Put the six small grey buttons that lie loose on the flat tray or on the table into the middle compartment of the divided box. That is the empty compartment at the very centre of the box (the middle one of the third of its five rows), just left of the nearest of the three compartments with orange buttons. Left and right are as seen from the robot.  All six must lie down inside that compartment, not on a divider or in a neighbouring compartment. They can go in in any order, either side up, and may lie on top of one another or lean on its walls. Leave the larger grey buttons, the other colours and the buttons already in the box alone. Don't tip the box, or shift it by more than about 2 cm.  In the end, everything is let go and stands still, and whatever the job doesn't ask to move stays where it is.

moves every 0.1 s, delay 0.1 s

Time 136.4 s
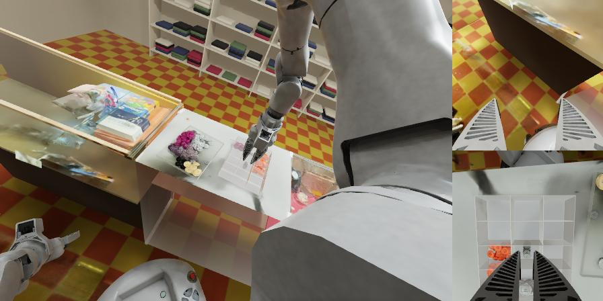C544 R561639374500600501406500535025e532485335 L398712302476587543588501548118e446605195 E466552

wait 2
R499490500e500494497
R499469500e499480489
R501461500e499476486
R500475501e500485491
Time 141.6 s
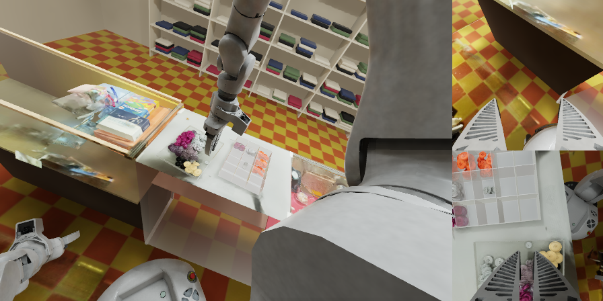C544 R517637371500600501456501410025e522476325 L398712302476587543588501548118e446605195 E466552

R500538492e497526517
R499513495
R497503499
R496502499
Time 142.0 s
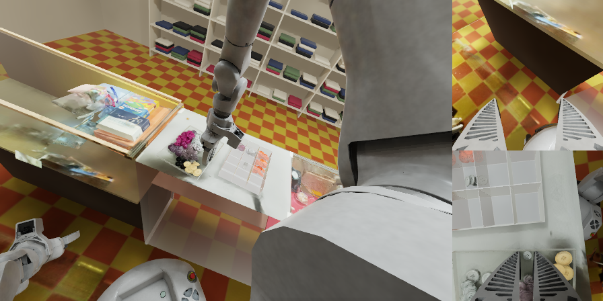C544 R518646369501600500456500410025e521484331 L398712302476587543588501548118e446605195 E466552

R496502499
R497502499
R497502499
R496502499
R496502499
R497502499
R497502499
R496502499
R496502499
R497502499
R497502499500500501486
R496502499500500501486
R497502499500500500495
R498502499
R498502499
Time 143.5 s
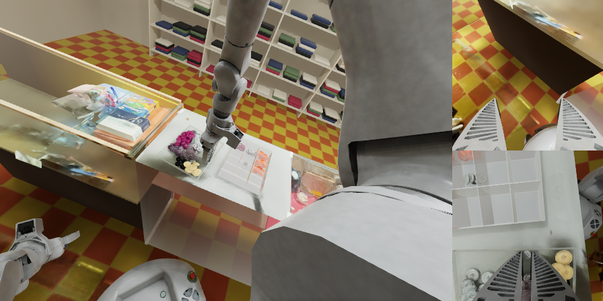C544 R518646369500600500457500410015e521484331 L398712302476587543588501548118e446605195 E466552

R498502499
R498502499500500501507
R498502499
R498501499
R498501499
R499501499
R498502499
R498502499
R498501499
R498501499
R498501499
R498502499
R498502499
R498501499
R498495499
R498489499
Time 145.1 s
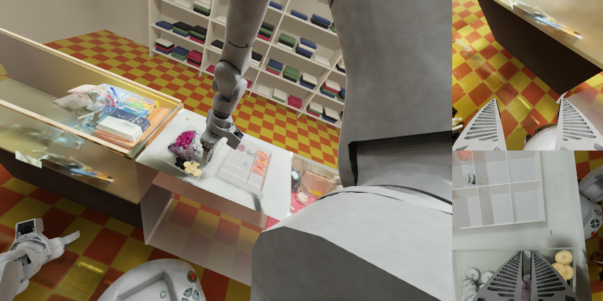C544 R517646369500600500456500410015e521484330 L398712302476587543588501548118e446605195 E466552

R499491500
R501491500
R502488499e494492492
R502484500e494490491
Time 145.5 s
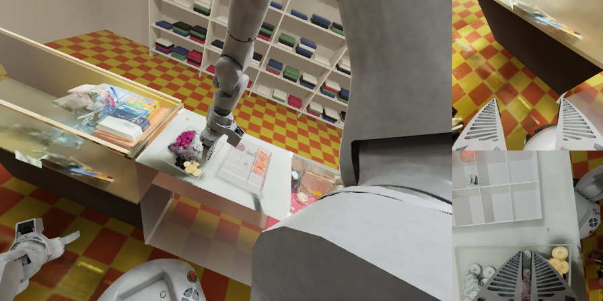C544 R517642368499600500457500410015e521481329 L398712302476587543588501548118e446605195 E466552

R500484502
R500486502
R502486501
R503485500
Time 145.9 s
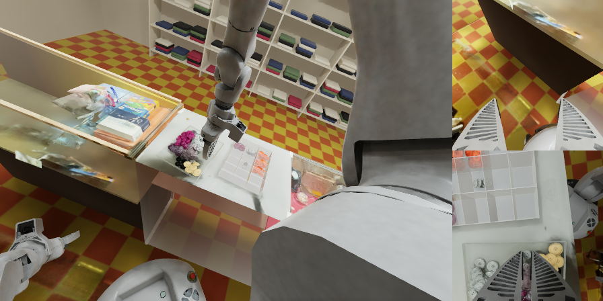C544 R516637368499600500457500410015e520477325 L398712302476587543588501548118e446605195 E466552

R503484501
R503484501
R503486501
R504492501
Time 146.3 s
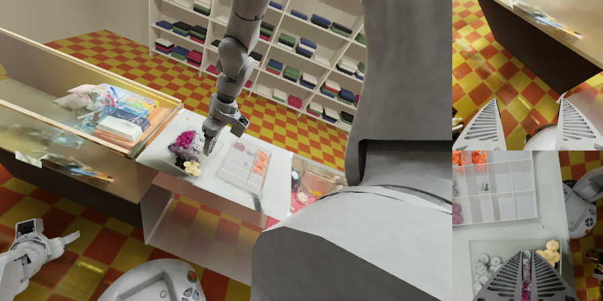C544 R516631368499600500457500410015e521474323 L398712302476587543588501548118e446605195 E466552

R504497501
R503499500
R503499500
R503499500
R503499500
R503499500
R502499500
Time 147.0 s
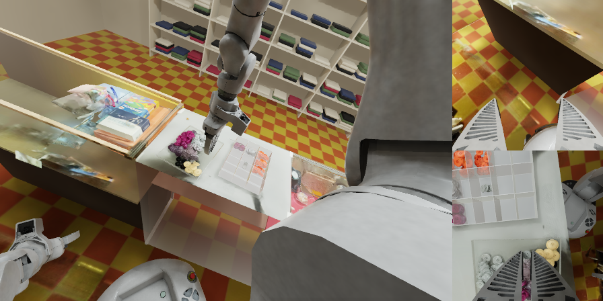C544 R517630369499600500457500410015e521473322 L398712302476587543588501548118e446605195 E466552

hold
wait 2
R504501502500502499500e499501501
R512501505500508499500e501502503
R522501510501516498500e503503505
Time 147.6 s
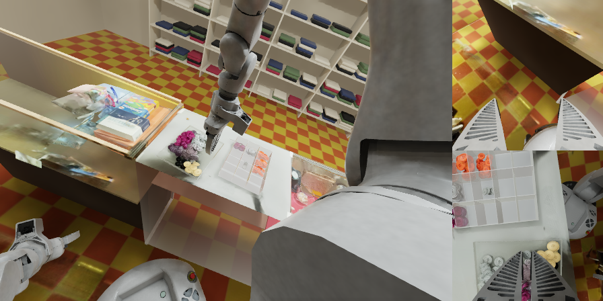C544 R518630369500600501454501411015e521473322 L398712302476587543588501548118e446605195 E466552

R533503511501523498500e505505508
R541503511502529497500e507506509
R547503508501534497500e508507510
R549503503500537498500e509508511
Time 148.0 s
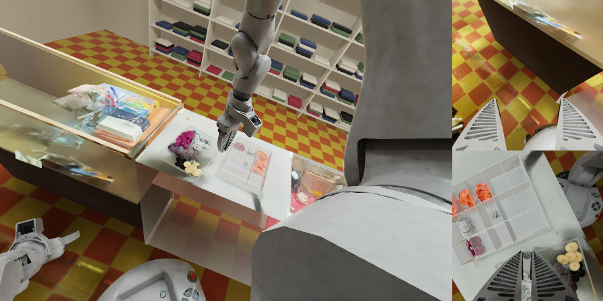C544 R533629374504600503426505433015e523474324 L398712302476587543588501548118e446605195 E466552

R547504499500537499500e510508511
R542504496500537499500e510508511
R536503494500537500500e509508510
R529502494499535502500e509508510
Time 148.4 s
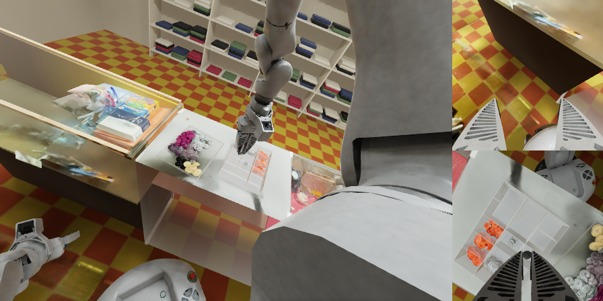C544 R553629374506600501401506487015e528477328 L398712302476587543588501548118e446605195 E466552

R522502495499531503500e508508509
R516503497500527503500e507507508
R511502499500522503500e505506506
R507502500500516502500e504505505
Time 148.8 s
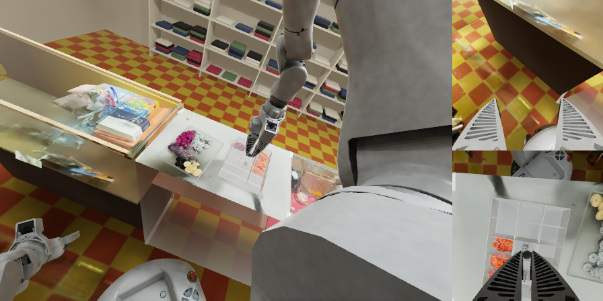C544 R560628374501600500404501527015e531479331 L398712302476587543588501548118e446605195 E466552

R503502500500509501500e502503503
R501502500500504501500e500502502
R500502500
R499503500
